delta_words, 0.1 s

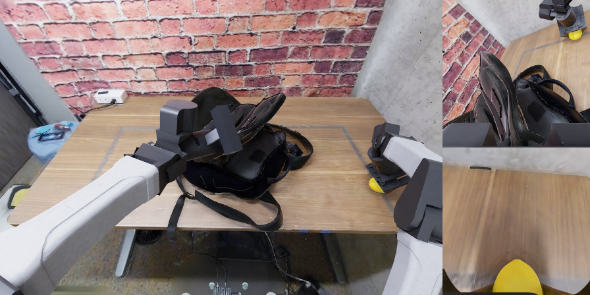R 551 615 403, 69 73 2, 5 -2 -100, 55. L 17 394 397, 76 33 56, 32 57 -76, 16. Camera 641, -1 72 69, 100 1 0

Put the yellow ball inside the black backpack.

R close 41 L left 35 up 39 away 21 tipnear 9 cw 3 tipright 11 close 16
